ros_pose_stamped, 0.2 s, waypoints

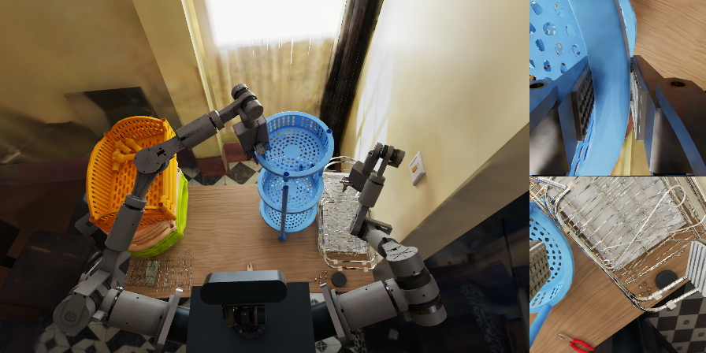R 452 -409 342, -2 2 -100, -69 -72 0, 81. L 488 -25 599, 4 -11 -99, -39 91 -12, 20. Camera -111 -48 1464, 52 1 -86, -3 -100 -3
right_pose: {position: {x: 0.4518, y: -0.4091, z: 0.3423}, orientation: {x: -0.928, y: 0.372, z: 0.013, w: 0.003}}
right_gripper: {position: 0.0806}
left_pose: {position: {x: 0.4877, y: -0.0249, z: 0.5991}, orientation: {x: -0.202, y: 0.977, z: -0.060, w: 0.009}}
left_gripper: {position: 0.0197}

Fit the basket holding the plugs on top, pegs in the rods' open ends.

right_pose: {position: {x: 0.4520, y: -0.4091, z: 0.3423}, orientation: {x: -0.928, y: 0.372, z: 0.013, w: 0.003}}
left_pose: {position: {x: 0.4855, y: -0.0259, z: 0.5960}, orientation: {x: -0.193, y: 0.979, z: -0.062, w: 0.010}}
left_gripper: {position: 0.0000}
